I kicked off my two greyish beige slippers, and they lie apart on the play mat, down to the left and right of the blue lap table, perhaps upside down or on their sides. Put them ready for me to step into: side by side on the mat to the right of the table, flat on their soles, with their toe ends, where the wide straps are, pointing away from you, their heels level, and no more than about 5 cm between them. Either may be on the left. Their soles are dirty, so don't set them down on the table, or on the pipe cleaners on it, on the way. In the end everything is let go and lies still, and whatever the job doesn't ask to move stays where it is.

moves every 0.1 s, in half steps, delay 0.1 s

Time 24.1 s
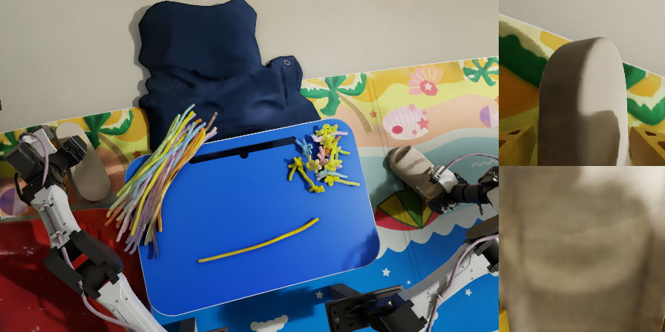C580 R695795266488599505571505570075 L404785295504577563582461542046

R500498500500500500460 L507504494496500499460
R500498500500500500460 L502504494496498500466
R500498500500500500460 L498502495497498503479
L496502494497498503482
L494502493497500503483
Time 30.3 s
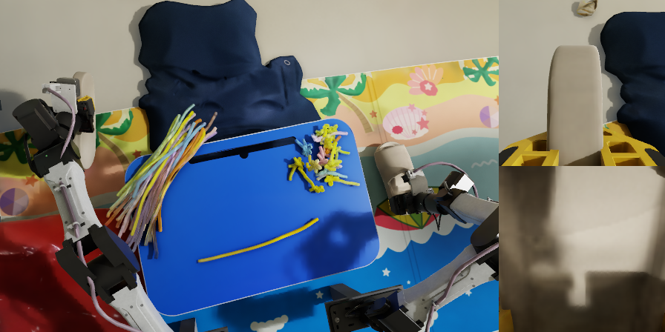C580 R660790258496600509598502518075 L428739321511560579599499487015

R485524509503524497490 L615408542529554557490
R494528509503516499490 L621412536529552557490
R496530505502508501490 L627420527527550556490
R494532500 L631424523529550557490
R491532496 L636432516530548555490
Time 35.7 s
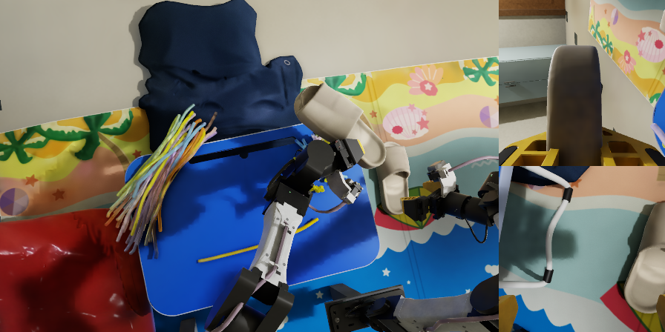C580 R636731264449580530580532551094 L590705285588530538475595482015

R408372562572452535500
R401388559565458532500
R401400559557464529500
R413422551545474522500
R426436545534480518500
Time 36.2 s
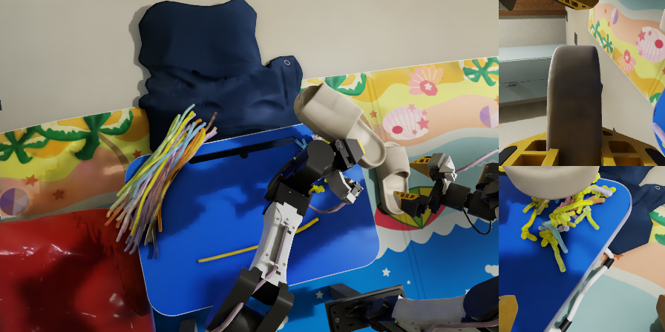C580 R617713271425556536557526578094 L590705285588530538475595482015

R446454537521490513500
R462470534514494508500
R481478527509498506500
R488484519505500504500
R493488517
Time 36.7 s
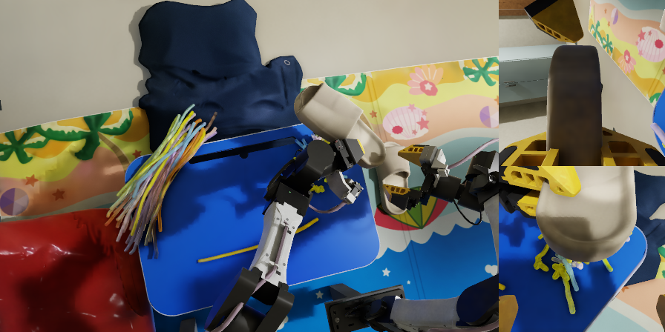C580 R610709275421550536552523582094 L590705285588530538475595482015

R494488515
R493490512
R493490512
R496492511
R499494508
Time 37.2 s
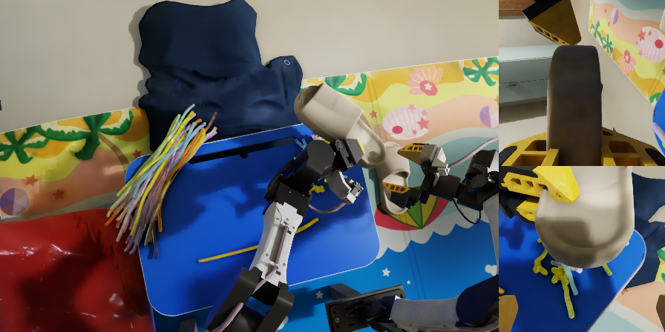C580 R610708276421549537552523582094 L590705285588530538475595482015

R501494507
R501496507
R502498505
hold
hold
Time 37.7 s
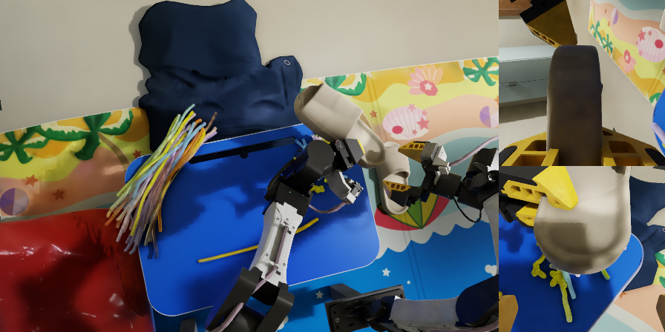C580 R610707277421548538552521583094 L590705285588530538475595482015

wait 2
R493504501499500502500
R485506505497502501500
R468508511496504505500
R454510507490506509500
R447510502485508511500
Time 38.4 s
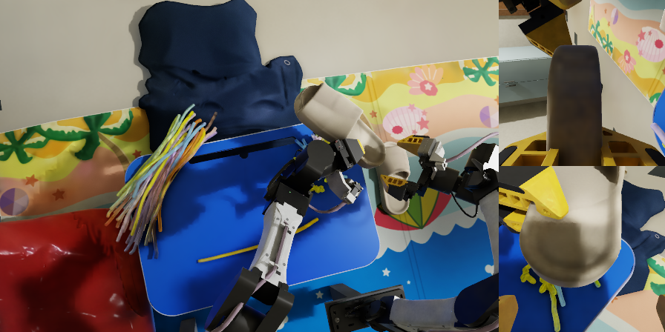C580 R607707281422547540552516584094 L590705285588530538475595482015

R447506502483508510500
R454504503481506510500
R457504504482506508500
R461506506484506507500
R464508505485506505500
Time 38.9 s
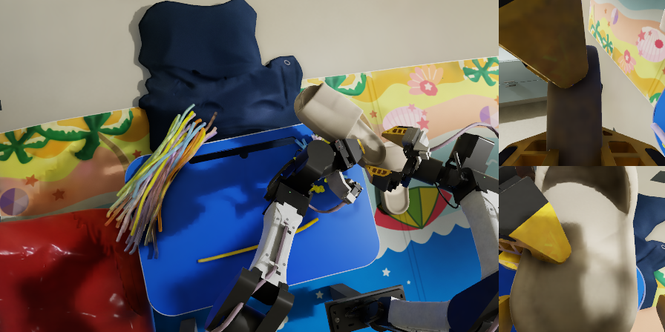C580 R597705286420545540553519583094 L590705285588530538475595482015

R473512498484506502500
R481514494487506501500
R493516491487506499500
R499516487490504498500
R502518486491504496500
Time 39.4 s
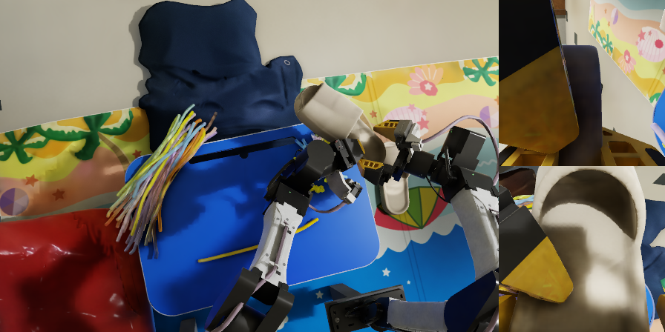C580 R593705288420544540553522582094 L590705285588530538475595482015

R501518487493504497500
R501518487493504497500
R502518486493502497500
R502514490495502496500
R500508494
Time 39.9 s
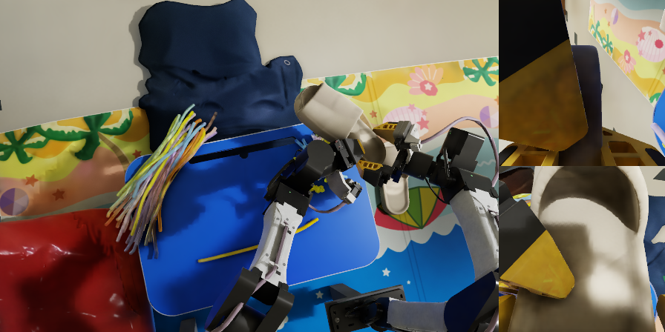C580 R593706287420545540554524581094 L590705285588530538475595482015

R500506494
R499502497
hold
hold
hold
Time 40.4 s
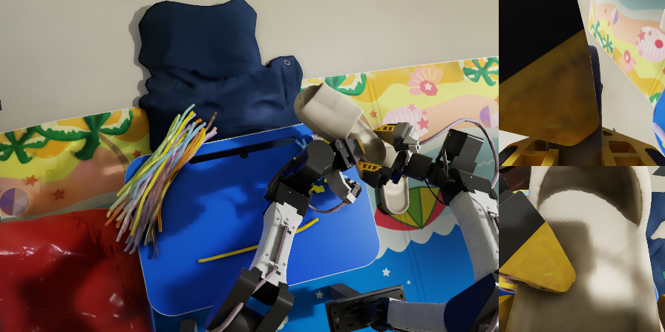C580 R593707287421547540555524580094 L590705285588530538475595482015

R500500500499500502460
R500500500499500502460
R502500501500500500460
R500500500499500502460
R500500500499500502460
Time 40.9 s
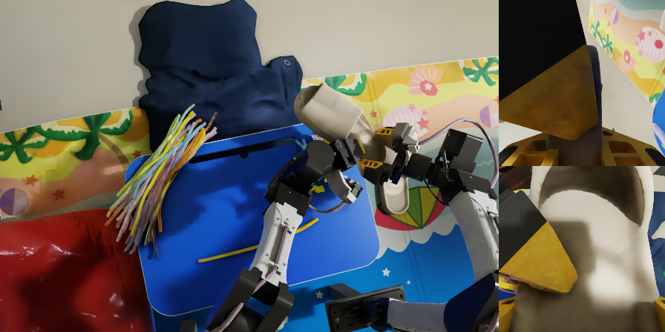C580 R593707287421547540554524580075 L590705285588530538476595482015

R500500500499500502460
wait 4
L500500500500500500540
L500500500500500500540
L499498504500498500534
L499502504498498499509
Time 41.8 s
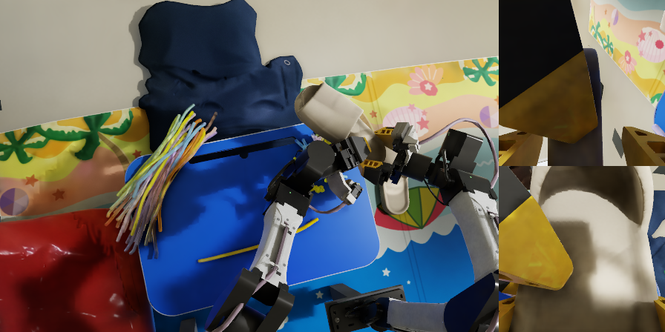C580 R593707287421547540555525580075 L590705285588529537475595483058

L499504504
L497506503
L497506503
L499506504
L499506504
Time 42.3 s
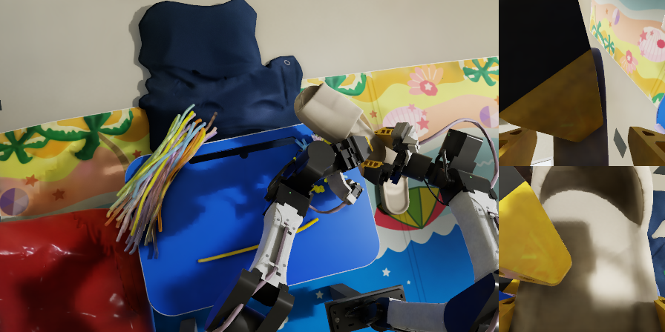C580 R593707287421547540555524580075 L590705285588529538475596484062

L499506504
L488502497
L479498494
L454492481
L437482470
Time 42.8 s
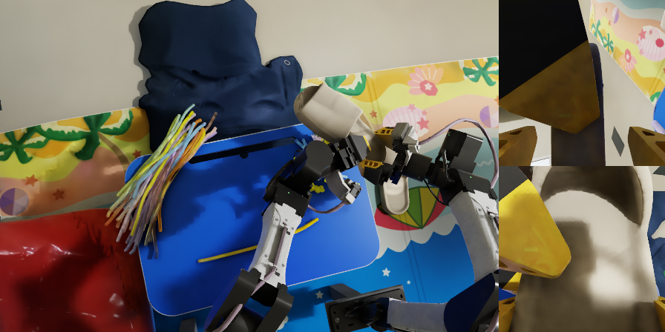C580 R593707287421547540555524580075 L587705285587530539475595481062

L427472462
L428468458503506499500
R510498497 L447478461503508499500
R517494496 L465490464503510499500
R539496500502506501490 L486502471500510500500
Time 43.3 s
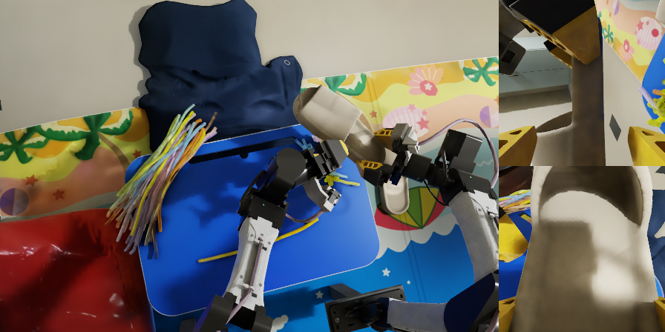C580 R593707285420547537553527580075 L573698281586529542477596482062

R565494509506512500490 L496510477499510502500
R599504516508522501490 L500508483499510502500
R617510519508526501490 L500508483500508500500
R634526522509532499490 L500506485500508500500
R644536523510534497490 L500506485500508500500
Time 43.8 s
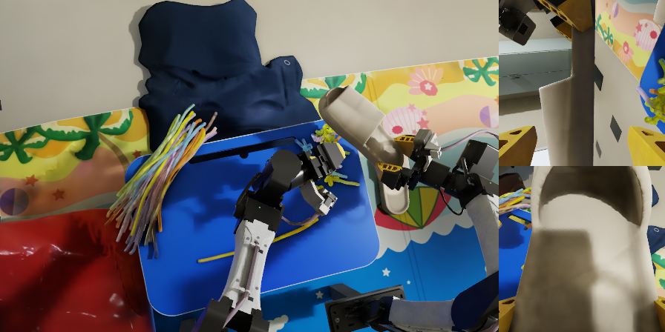C580 R612711285426545549565529570075 L572699279587529540477596482062

R647546520509536495490 L501504487500506500500
R647554514506536491490 L499502491
R647558505503536488490 L500502494
R646562501501536487490
R647570493498536484490
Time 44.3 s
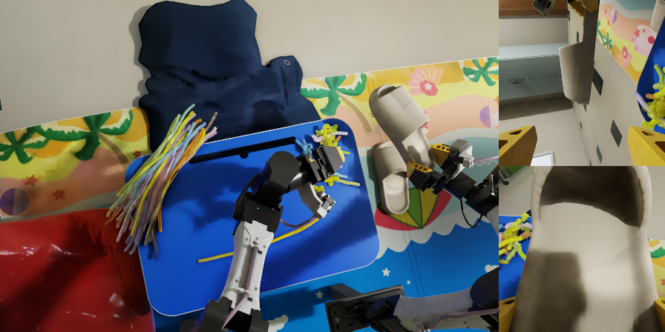C580 R640724285442545568581526552075 L572699278588529538476596483062

R648576486494536483490
R645582478493536480490
R645586472492536477490
R638592463489536478490
R634596457489536478490
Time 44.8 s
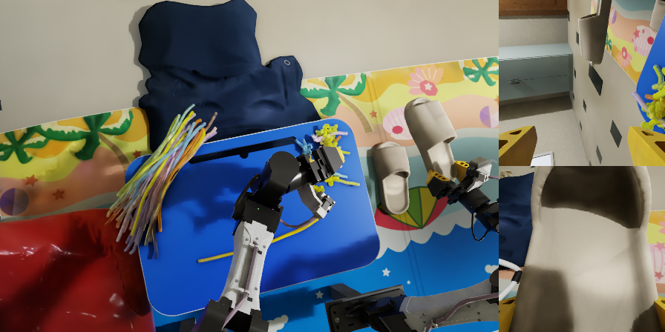C580 R667742279464551578593518531075 L572699278588529538476596483062

R623606451487534478490
R616612448487532480490
R597618446485528479490
R582620447485524479490
R561618456487516480490
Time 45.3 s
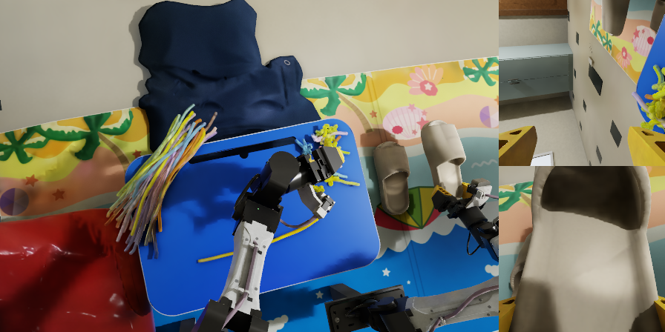C580 R685765268485558580599510512074 L572699278588529538476596483062

R549614464488512482490
R536602476490508483490
R530588484493506486490
R529572492494504489490
R530562495496504490490
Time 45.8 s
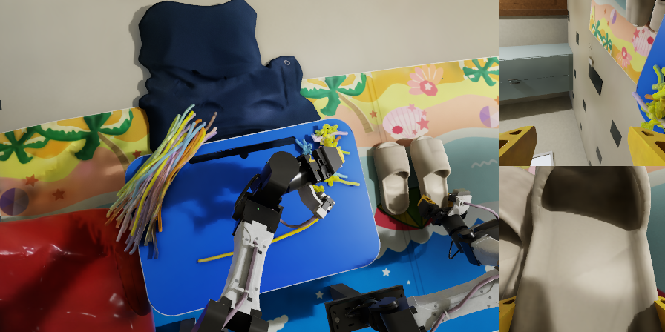C580 R687787263489563577599506509074 L572699278588529538476596483062

R529546497498504488490
R527538496497506490490
R526528495497506492490
R523526492493506495490
R521522491493508495490
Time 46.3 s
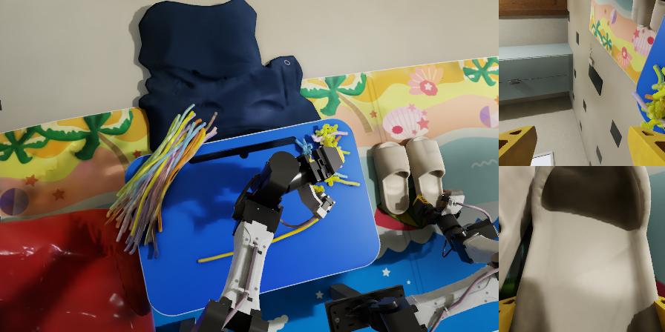C580 R688792264490561579599503510074 L572699278588529538476596483062

R520520489491508494490
R520520489491508494490
R518520488491508496490
R518520488491508496490
R518518488491508496490
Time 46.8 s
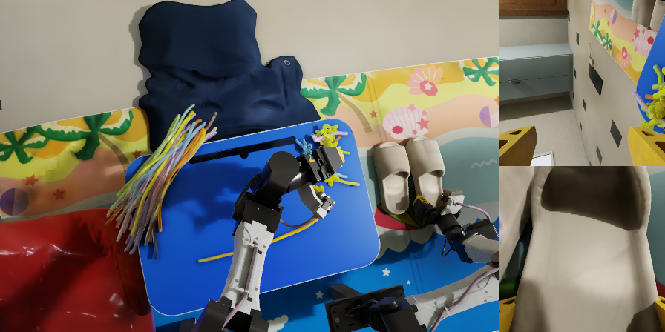C580 R688792264490561579599503510074 L572699278588529538476596483062

R517516490493508497490
R515512491493506497490
R512510492494506498490
R507506492494504500490
R506506491496504500490
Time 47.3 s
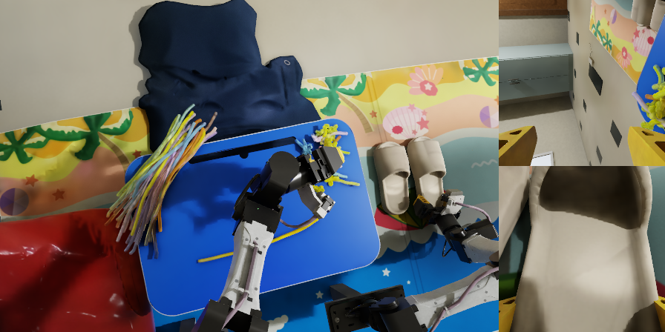C580 R690793264493562578600501509074 L572699278588529538476596483062

R503506493
R500506494
R500504494
R500504496
R500504496
